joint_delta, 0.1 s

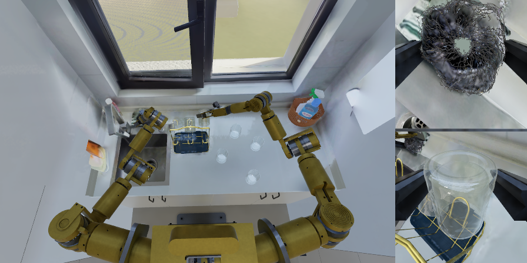R joints -24 73 61 -62 56 79 7, 633 -26 178, 34 60 -72, 55 -75 -37, 67. L joints 17 100 -70 -27 14 89 -70, 701 364 20, 40 32 -86, 62 -78 0, 87. Camera 8 2 1189, 45 1 -89, -3 -100 -2

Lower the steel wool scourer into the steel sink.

R495506504531506502490460 L500500500517499486498460
